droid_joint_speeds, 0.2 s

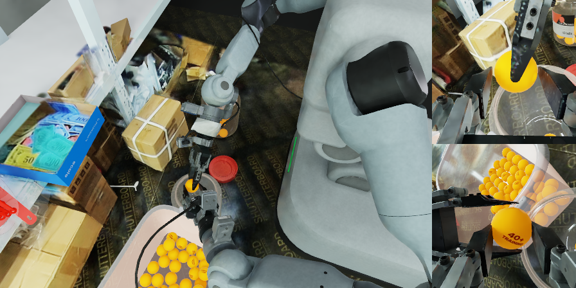R joints -8 73 -65 95 109 -20 18, 315 264 293, 0 78 -62, 57 -51 -65, 37. L joints 109 -41 -43 -99 -19 -30 37, 313 269 292, 62 -71 -34, -79 -54 -29, 47. Camera 129 578 1023, 19 -54 -82, -94 -33 0

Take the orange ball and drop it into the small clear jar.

[0.00, 0.00, 0.00, 0.00, 0.00, 0.01, 0.00, 0.68, 0.06, 0.08, -0.10, 0.03, -0.08, 0.03, 0.06, 0.53]
